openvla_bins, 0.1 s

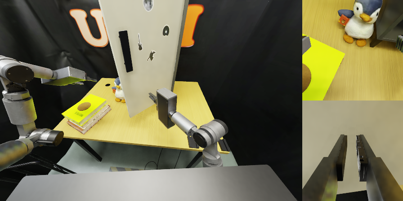R -1 -25 521, -49 -45 75, 9 82 56, 10. L -381 -111 592, 21 -1 98, 97 -16 -21, 91. Base. Head -2 42. Camera 634, -1 -74 -67

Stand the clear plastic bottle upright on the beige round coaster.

128 128 128 128 128 128 27 137 122 123 141 133 132 255 128 128 128 128 128
